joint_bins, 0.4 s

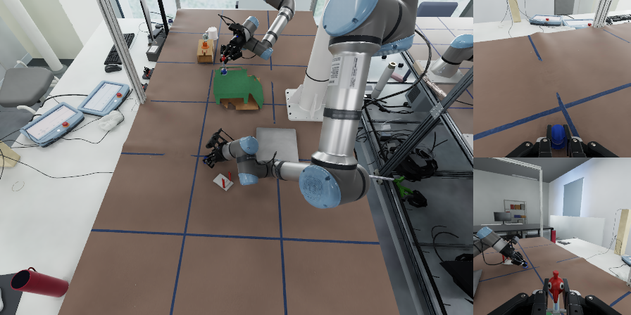R joints 31 -67 89 4 87 21, 492 -68 249, 50 84 -21, 86 -51 0, 24. L joints -36 -96 -80 -167 -81 -48, 556 421 25, 67 -25 -70, -36 -93 0, 22. Camera 378 1109 1013, 2 -58 -82, -100 -4 -1

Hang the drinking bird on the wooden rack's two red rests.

128 128 128 128 128 128 0 124 133 115 136 124 129 191
